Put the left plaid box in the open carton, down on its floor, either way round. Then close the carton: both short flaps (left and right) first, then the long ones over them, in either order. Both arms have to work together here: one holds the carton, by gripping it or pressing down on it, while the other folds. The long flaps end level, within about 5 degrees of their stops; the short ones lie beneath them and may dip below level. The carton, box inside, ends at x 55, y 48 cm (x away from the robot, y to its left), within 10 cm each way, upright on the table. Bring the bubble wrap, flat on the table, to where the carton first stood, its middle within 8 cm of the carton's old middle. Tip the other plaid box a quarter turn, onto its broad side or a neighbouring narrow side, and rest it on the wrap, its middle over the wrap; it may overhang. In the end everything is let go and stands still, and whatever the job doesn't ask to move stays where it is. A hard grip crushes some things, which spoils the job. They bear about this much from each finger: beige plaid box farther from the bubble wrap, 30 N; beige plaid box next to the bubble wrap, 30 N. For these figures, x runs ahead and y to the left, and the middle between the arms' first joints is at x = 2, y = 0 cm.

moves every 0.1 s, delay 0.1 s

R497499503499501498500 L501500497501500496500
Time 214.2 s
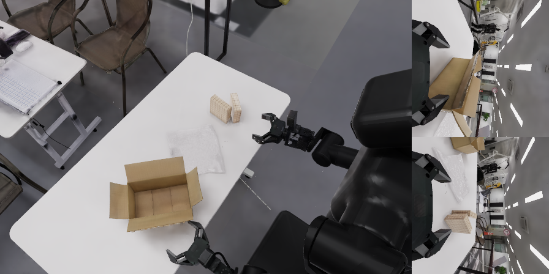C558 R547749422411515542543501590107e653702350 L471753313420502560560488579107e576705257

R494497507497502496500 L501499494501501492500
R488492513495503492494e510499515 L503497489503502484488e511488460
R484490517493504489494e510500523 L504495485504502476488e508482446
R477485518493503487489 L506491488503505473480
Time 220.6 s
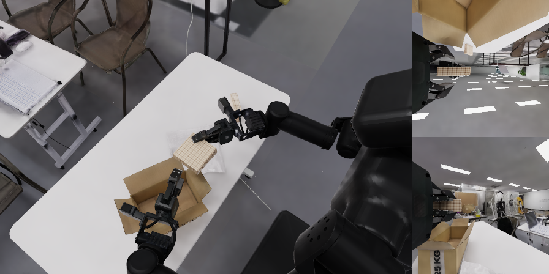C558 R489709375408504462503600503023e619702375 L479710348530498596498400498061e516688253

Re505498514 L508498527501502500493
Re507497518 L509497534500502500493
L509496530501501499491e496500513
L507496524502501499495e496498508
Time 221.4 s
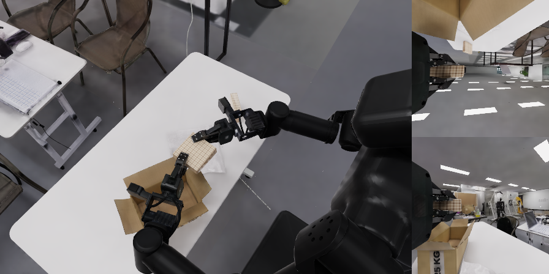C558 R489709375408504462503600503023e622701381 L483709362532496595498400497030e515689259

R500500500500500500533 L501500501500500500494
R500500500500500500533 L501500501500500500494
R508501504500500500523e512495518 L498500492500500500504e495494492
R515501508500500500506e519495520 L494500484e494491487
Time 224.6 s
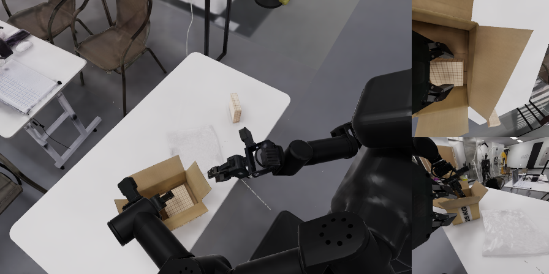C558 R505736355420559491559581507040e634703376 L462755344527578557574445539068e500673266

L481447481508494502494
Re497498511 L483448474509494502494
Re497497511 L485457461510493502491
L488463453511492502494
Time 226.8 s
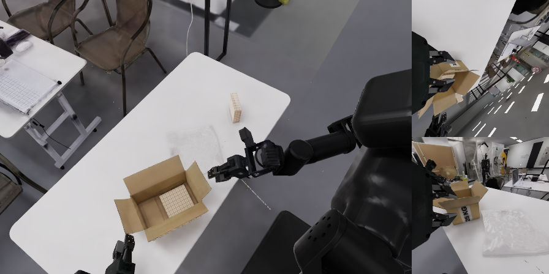C558 R505736355420559491559581506040e633702381 L437737304494533594566431528041e509674239

L500510527500500500489
L500508525501500500490
L500505519501500500495
R492500496 L499503510500500500471
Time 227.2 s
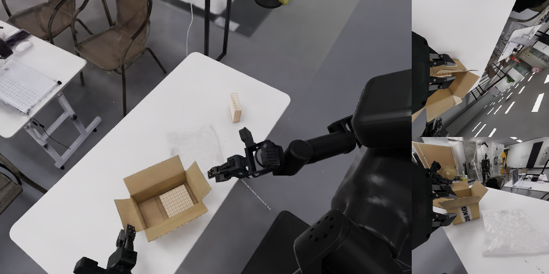C558 R505736355420559491559581506040e631702380 L436741313494532594566431528028e508677244

R485500491e482500499 L500501505500500500473
R480499488e477500497 L500501501500500500485
R480499488
R483495490
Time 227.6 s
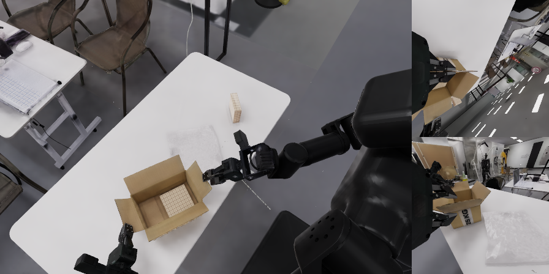C558 R499736351420559491559581506040e626702379 L436741314493532594566431528004e508677246

R486491492
R481489491
R476489488e472495498
R474495486e469494498
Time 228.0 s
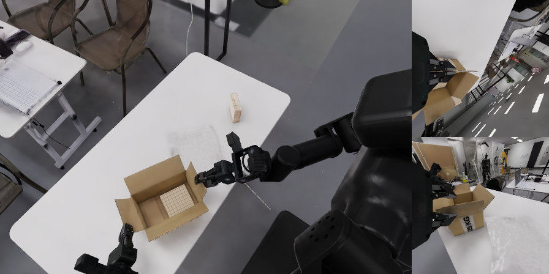C558 R492733348420559492559581506040e618702376 L436741314494532594566431528004e508677246

R474502486
R479512488
R484520491
R494522496e490497501
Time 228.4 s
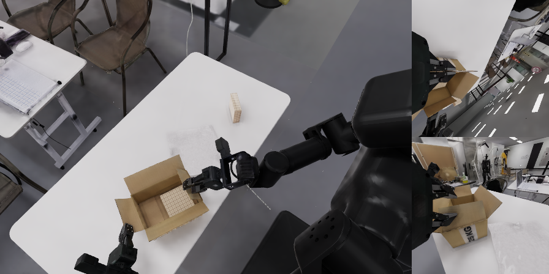C558 R483737343419558492558581506040e609700375 L436741314494532594566431528004e508677246

R502519499e496497507
R506515502
R509514502
R507513501 L500500500500500500540
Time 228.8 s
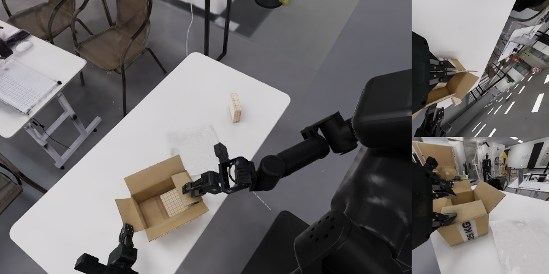C558 R484742343419558491558581506040e608699375 L436741314494532594566431528004e508677246

R505514499 L500500500500500500540
R503509499e497498506 L504494504499500499533
R503506498e496497508 L508489508498499497514
R502504499 L513482511495498494500
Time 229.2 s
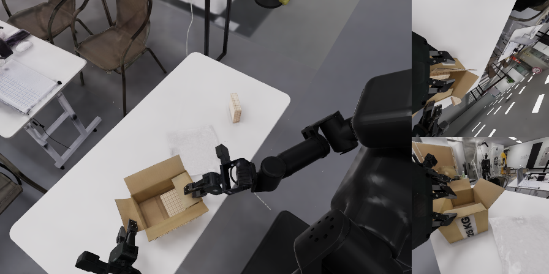C558 R484744344419558492558581506039e608699376 L437740316494533594565430529043e509677244

R502504499 L517478513492497492500
R503504499 L522479515489497489500
R503504499 L526485515486496485500
R502504499e496497506 L527497516486496484500
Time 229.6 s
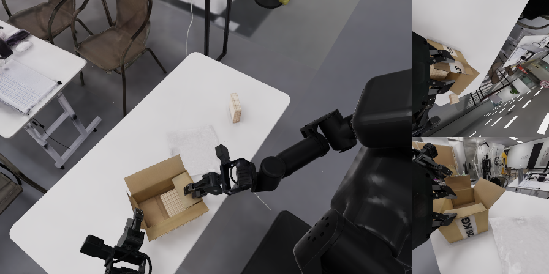C558 R484744343419558491558581506039e607699378 L446732323495549587548425546046e510673236

R502504499e495496508 L527505517487497486500
R502504499 L522517517488496486500
R502503500 L515524515489496486500
R502503500 L507524509491497489500
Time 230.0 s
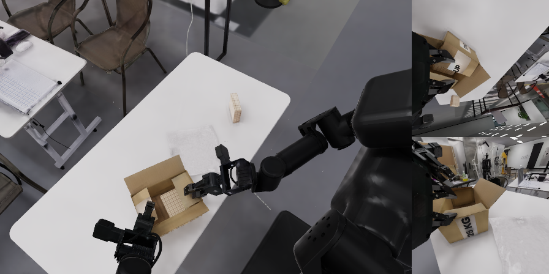C558 R484744343419558492558581506038e606698379 L454739329502566575529427562046e509674240

R502503500 L502518506494498492500
R502503500 L499512503497498496500
R502503500 L499509502
R502503500e496496507 L499499501496496499505
